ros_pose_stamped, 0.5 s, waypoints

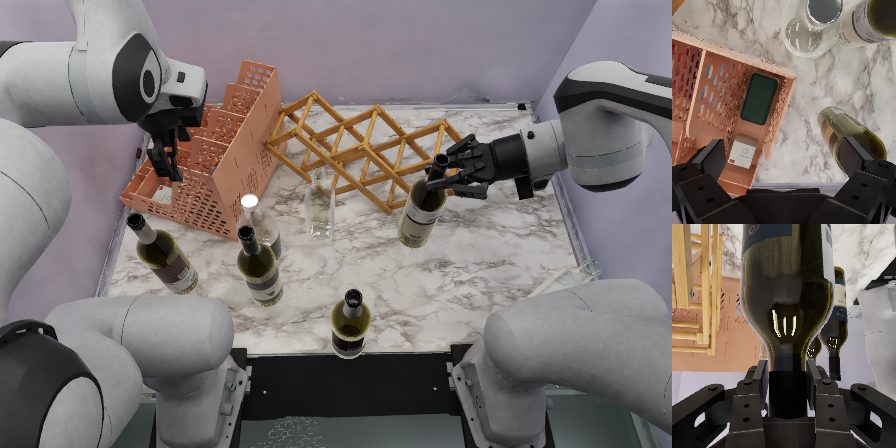R 305 -163 288, 3 90 -44, -100 3 -1, 28. L 334 310 315, 1 0 -100, -100 0 -1, 85. Camera -165 40 935, 50 -2 -87, -2 -100 1
right_pose: {position: {x: 0.3048, y: -0.1626, z: 0.2884}, orientation: {x: -0.595, y: 0.606, z: 0.365, w: 0.382}}
right_gripper: {position: 0.0278}
left_pose: {position: {x: 0.3342, y: 0.3098, z: 0.3148}, orientation: {x: -0.705, y: 0.709, z: -0.003, w: 0.003}}
left_gripper: {position: 0.0850}

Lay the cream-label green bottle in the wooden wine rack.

right_pose: {position: {x: 0.3882, y: -0.1095, z: 0.3677}, orientation: {x: -0.439, y: 0.718, z: 0.499, w: 0.207}}
right_gripper: {position: 0.0001}
